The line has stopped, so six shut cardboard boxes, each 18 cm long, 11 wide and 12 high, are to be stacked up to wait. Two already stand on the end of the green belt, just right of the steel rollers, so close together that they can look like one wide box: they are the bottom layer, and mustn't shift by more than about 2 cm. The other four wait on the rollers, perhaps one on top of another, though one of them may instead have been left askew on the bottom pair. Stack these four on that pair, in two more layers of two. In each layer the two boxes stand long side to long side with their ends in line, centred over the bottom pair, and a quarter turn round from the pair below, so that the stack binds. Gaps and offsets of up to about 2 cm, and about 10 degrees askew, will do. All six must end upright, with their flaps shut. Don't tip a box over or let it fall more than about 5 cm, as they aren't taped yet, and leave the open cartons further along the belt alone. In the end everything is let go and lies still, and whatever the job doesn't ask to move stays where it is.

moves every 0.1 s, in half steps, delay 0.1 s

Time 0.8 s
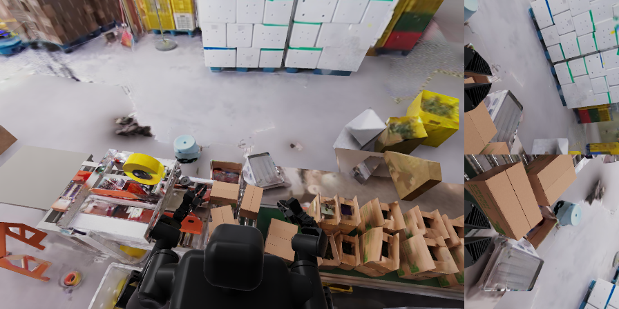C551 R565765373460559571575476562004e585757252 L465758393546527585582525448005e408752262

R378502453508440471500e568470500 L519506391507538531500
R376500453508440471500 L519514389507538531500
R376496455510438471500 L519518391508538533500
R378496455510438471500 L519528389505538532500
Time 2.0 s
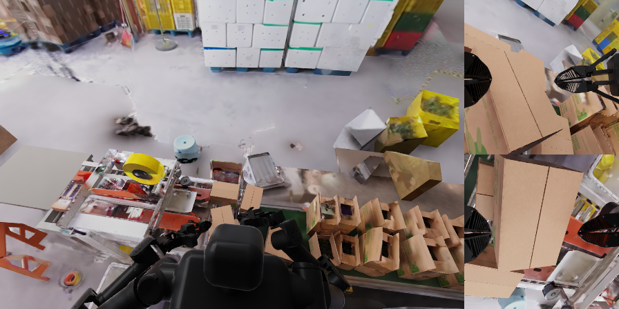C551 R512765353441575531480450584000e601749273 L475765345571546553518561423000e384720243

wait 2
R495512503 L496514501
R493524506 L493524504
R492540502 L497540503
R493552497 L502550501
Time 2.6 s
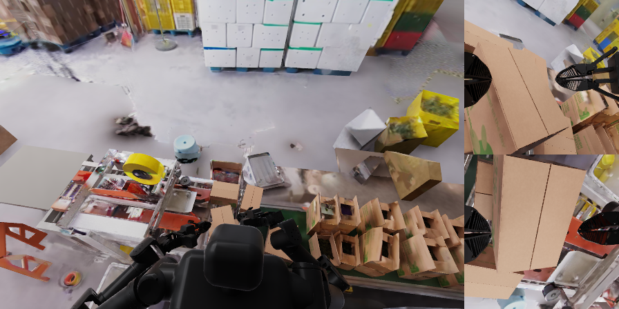C551 R511768354441575531481449584000e600749273 L474769346571547553518561423000e384720243

R492554494 L508550500
R490548494 L513544503
R490532494 L513526503
R490518494 L509512502
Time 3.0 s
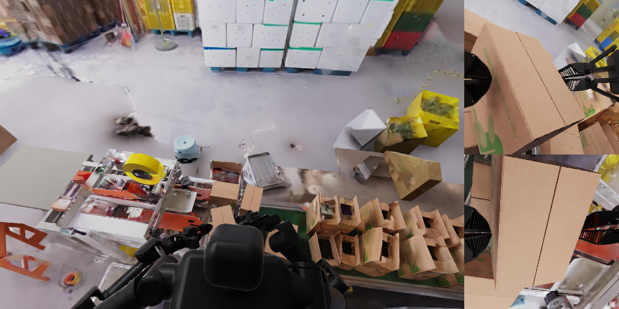C551 R509777354441575531481450584000e600750270 L475778346571547553518561423000e384723246

R492506494 L506502501
R492502494 L506498499
R488500491499496502500 L509492496501502498500
R482496486499494504500 L513488495
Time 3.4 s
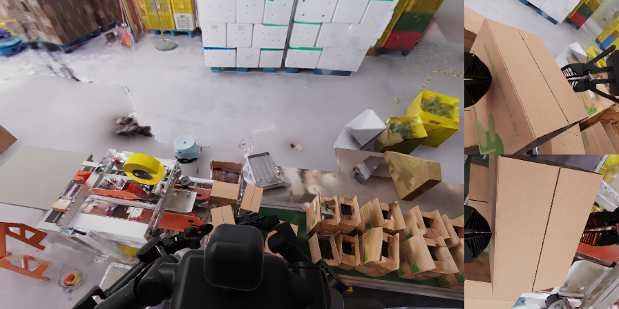C551 R509778353442575531481450584000e599750270 L476779346570547553518561423000e385724247

R480490484499494504500 L515482494503504495500
R477484483499494504500 L519474493503504493500
R477470483499494504500 L519458493503504493500
R478456487501494506500 L518444496503504495500
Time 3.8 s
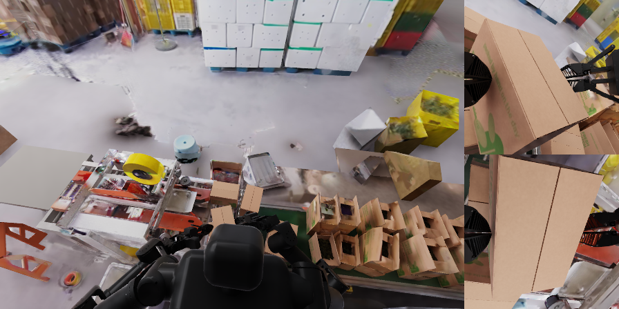C551 R509778353442576530480451585000e599750270 L476778346571547553518561423000e384724247

R477450489503494505500 L518444496503504495500
R477454489501494506500 L517450494503504495500
R477468489501494506500 L517464494503504495500
R477478489501494506500 L517474494503504495500
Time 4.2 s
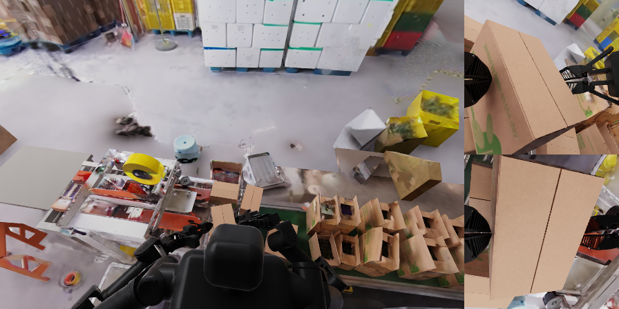C551 R509772353442576530480451585000e599750272 L476772346571547553518561423000e384722246

R478484487501496506500 L517480492501504496500
R478484487501496506500 L519480492501504496500
R478486487501494506500 L517482494503504495500
R478488487501494506500 L517482494503504495500
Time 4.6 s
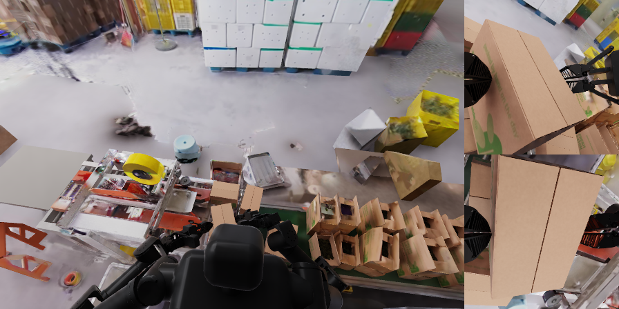C551 R509772353442575531480450585000e599750272 L476772346570547553518561423000e384722246

R478488487501494504500 L517482494503504495500
R478488485499494504500 L517482494503504495500
R478488487499494504500 L517482494503504495500
R478488487501494506500 L517482494503504495500
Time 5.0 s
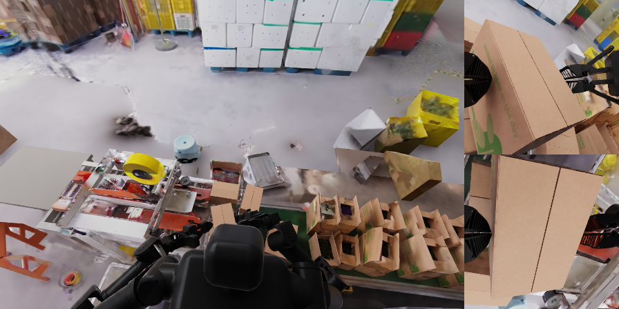C551 R509771353442576530480451585000e599750273 L476772346570547553518561423000e384722246

R478488487501494506500 L517482494503504495500
R478490485501494506500 L517482492501504496500
R480490484499494504500 L519482492501504496500
R480490484499494504500 L519482493503504493500
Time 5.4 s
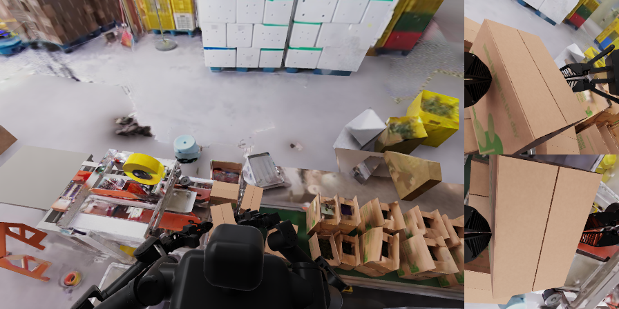C551 R509771353442575531480450584000e599750273 L476772346570547553518561423000e384722246

R478490485499494504500 L519480493503504493500
R478490487501494506500 L517480494503504495500
R478490487501494506500 L517480494503504495500
R478490485499494504500 L517480494503504495500
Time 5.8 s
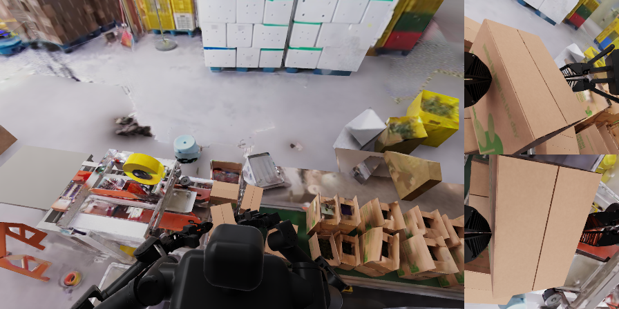C551 R509771354442575531480450584000e599750273 L476772346571547553518561423000e384722246

R479492482499494504500 L517480494503504495500
R480490484499494504500 L517480494503504495500
R478490485501494504500 L517480494503504495500
R478490485501494504500 L517480494503504495500
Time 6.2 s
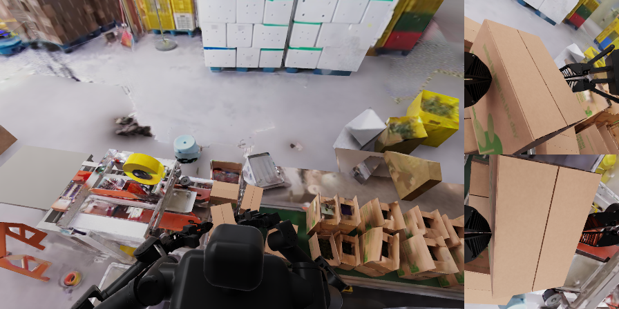C551 R509771353442575531480450584000e598750273 L476772346571547553518561423000e384722246

R478490485501494506500 L517480494503504495500
R478488485499494506500 L517480494503504495500
R480490484499494504500 L519480493503504495500
R480490484499494504500 L519480493503504495500
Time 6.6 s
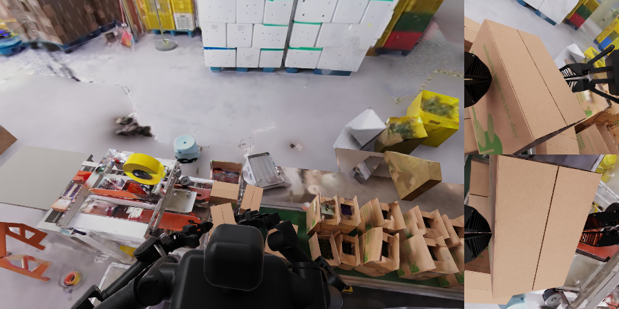C551 R509771353442575531480450584000e598750273 L476772346570547553518561423000e384722246

R478490485499494504500 L517480494503504495500
R478488485501494506500 L517480494503504495500
R478488487501494506500 L517480494503504495500
R478490485501494504500 L517480494503504495500
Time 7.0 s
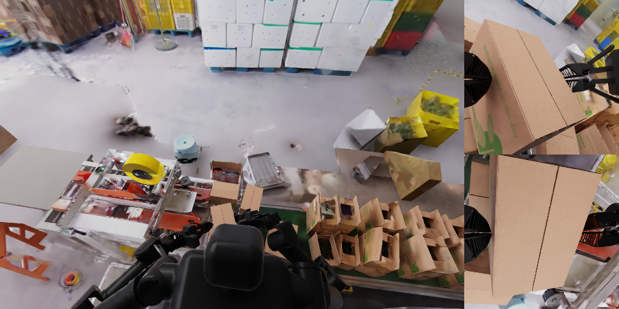C551 R509771353442575531481450584000e598750273 L476772346570547553518561423000e384722246

R480490484499494504500 L517480494503504495500
R480490484499494504500 L517480494503504495500
R478488485499494506500 L517480494503504495500
R478488485501494506500 L517480494503504495500
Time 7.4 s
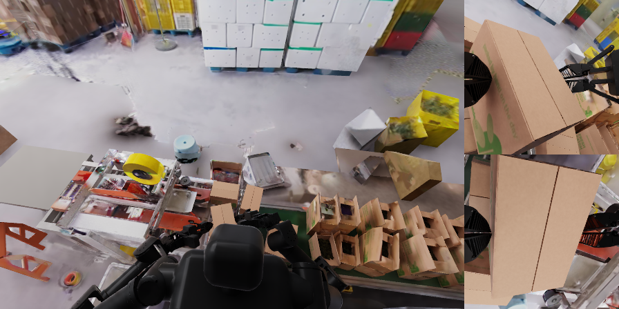C551 R509771353442575531480450585000e599750272 L476772346570547553518561423000e384722246

R486486485501496504500 L529478493501504496500
R495486481 L542478494501506496500
R520486481501502504500 L565474495503510497500
R536486479501506504500 L579474496501512498500
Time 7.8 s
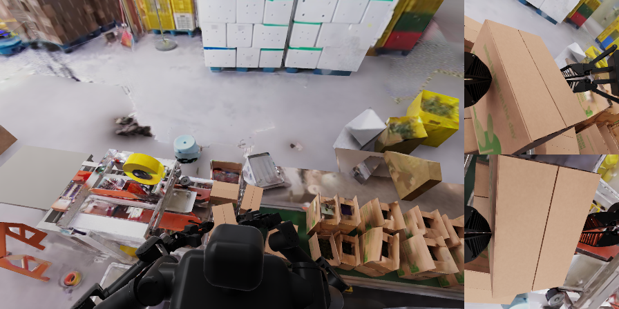C551 R512771353443576532482450585000e600749271 L479772347570548553517561422000e384724248

R550486476500508502500 L594470496501514498500
R556486477500508502500 L598470497504514499500
R562486477500510502500 L606468498504516499500
R569486478500510502500 L613468498501516498500
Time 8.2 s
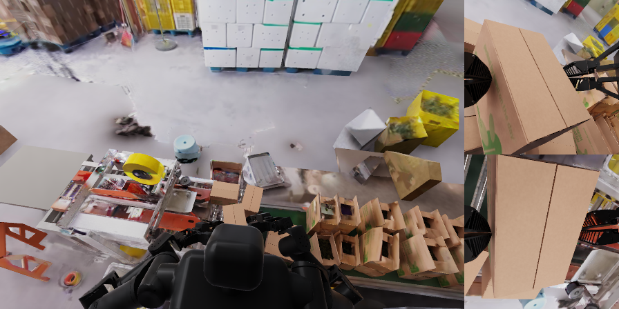C551 R526770352448576538489450586000e608744262 L493772348571552548509561421000e388733259

R573486479500512500500 L617468501501516498500
R577488480500512500500 L622468502503516497500
R579490479500514500500 L626472501504518499500
R581490479500514500500 L629474498502518500500
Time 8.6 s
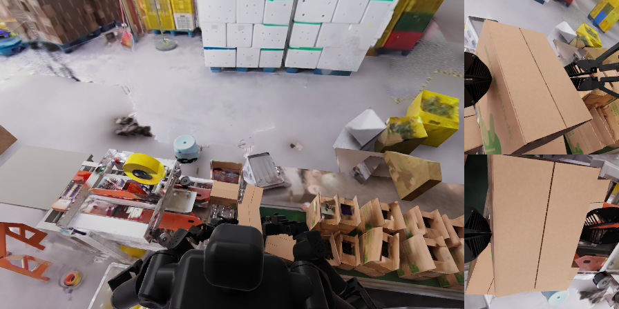C551 R546769350455577544500450587000e614736249 L512771350572555542500561421000e401748272

R581490479502514500500 L631476498502518501500
R584490480502514500500 L633478497502520501500
R582500483500514500500 L634486495502520501500
R583506485500516500500 L636492495502520501500
